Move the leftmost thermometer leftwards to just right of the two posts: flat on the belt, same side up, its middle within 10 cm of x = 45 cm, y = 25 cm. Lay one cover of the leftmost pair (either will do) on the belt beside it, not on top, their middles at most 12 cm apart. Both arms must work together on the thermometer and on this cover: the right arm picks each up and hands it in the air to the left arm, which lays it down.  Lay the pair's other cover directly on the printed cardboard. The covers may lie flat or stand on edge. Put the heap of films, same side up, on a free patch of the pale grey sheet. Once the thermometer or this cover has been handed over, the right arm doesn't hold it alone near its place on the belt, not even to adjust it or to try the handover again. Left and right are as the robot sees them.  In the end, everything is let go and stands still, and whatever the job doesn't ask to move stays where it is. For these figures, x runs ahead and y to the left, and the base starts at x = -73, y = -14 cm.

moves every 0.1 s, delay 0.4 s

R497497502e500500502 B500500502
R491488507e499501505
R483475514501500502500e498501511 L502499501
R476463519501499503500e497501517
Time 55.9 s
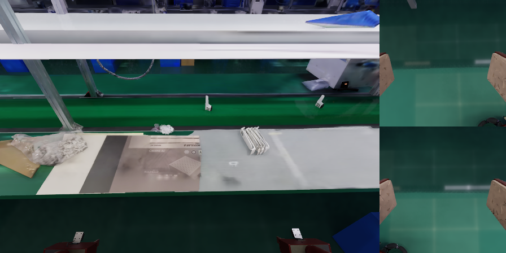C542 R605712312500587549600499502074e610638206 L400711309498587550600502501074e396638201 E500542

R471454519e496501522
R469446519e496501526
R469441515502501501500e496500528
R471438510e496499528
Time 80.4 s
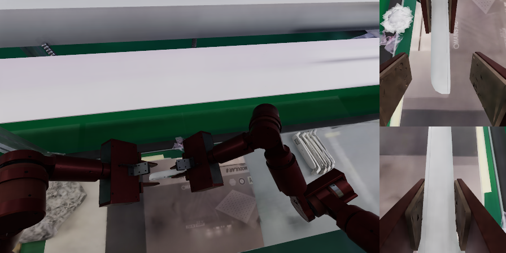C564 R500640276437577489483500599018e592629252 L488633274564576511516500401045e408626225 E490564

L501503500
L501503500e494499502
L501503500e493499502
L500502501
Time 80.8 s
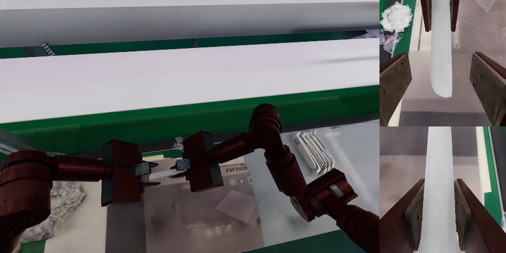C564 R500640276437577489483500599018e592629252 L488635274564576511516500401045e407626224 E490564

L501502500
L501502500
L501502500
L500503500
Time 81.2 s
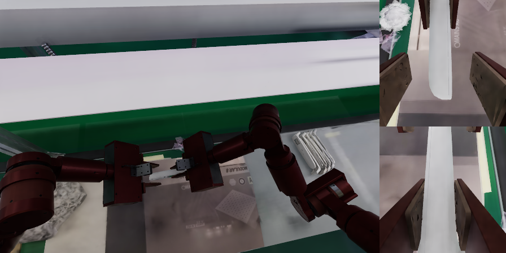C564 R500640276437577489483500599018e592629252 L488636274564576511516500401045e406626224 E490564

L500503500
L501502500
L501502500
L500502501
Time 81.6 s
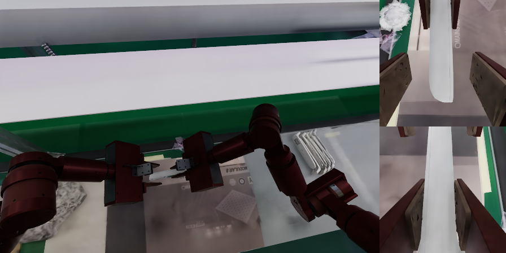C564 R500640276437577489483500599018e592629252 L489637275564576511516500401045e406626224 E490564

L500502501
L500501500500500500460
L500500500500500500460
L500500500500500500480
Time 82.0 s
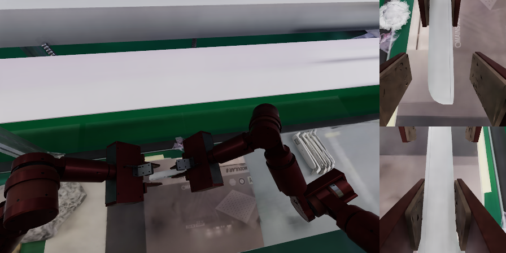C564 R500640276437577489483500599018e592629252 L489638275564576511516500401045e406626223 E490564

L500500500500500500483
L500500500500500500483
L500500500500500500483
hold
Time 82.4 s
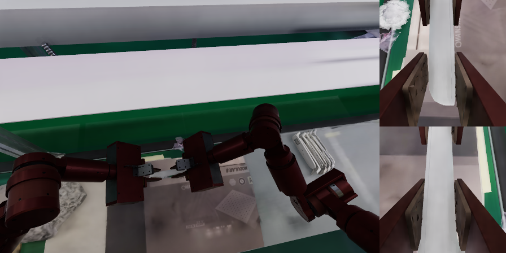C564 R500640276437577489483500599018e592629252 L489638275564576511516500401018e406626223 E490564

hold
hold
hold
R500500500500500500527
R500500500500500500527
R500500500500500500518
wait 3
R503495501
